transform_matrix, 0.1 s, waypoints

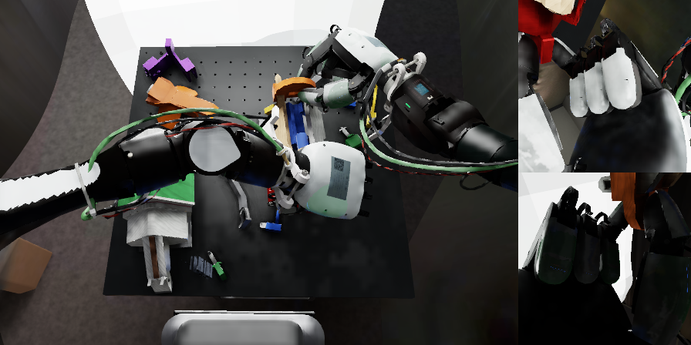R 541 -47 119, -9 98 -20, -99 -11 -6, 10, tips 41 88 66, 43 56 73, 23 76 1, 39 72 -12, 53 71 -25. L 347 -56 92, -36 6 -93, -2 -100 -6, 10, tips 34 -90 73, 36 -58 79, 15 -76 10, 30 -76 -4, 44 -76 -15. Camera 144 0 700, 39 3 -92, 2 -100 -3
right matrix: 0.081 -0.992 -0.092 0.541 -0.192 -0.106 0.976 -0.047 -0.978 -0.062 -0.199 0.119; gripper: 0.010; thumb: 0.041 0.088 0.066; index: 0.043 0.056 0.073; middle: 0.023 0.076 0.001; ring: 0.039 0.072 -0.012; little: 0.053 0.071 -0.025
left matrix: 0.933 -0.018 -0.359 0.347 0.004 -0.998 0.060 -0.056 -0.360 -0.057 -0.931 0.092; gripper: 0.010; thumb: 0.034 -0.090 0.073; index: 0.036 -0.058 0.079; middle: 0.015 -0.076 0.010; ring: 0.030 -0.076 -0.004; little: 0.044 -0.076 -0.015

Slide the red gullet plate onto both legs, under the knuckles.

right matrix: 0.082 -0.992 -0.097 0.540 -0.196 -0.112 0.974 -0.047 -0.977 -0.060 -0.204 0.119; gripper: 0.000
left matrix: 0.933 -0.001 -0.361 0.348 0.019 -0.998 0.052 -0.055 -0.361 -0.056 -0.931 0.091; gripper: 0.000
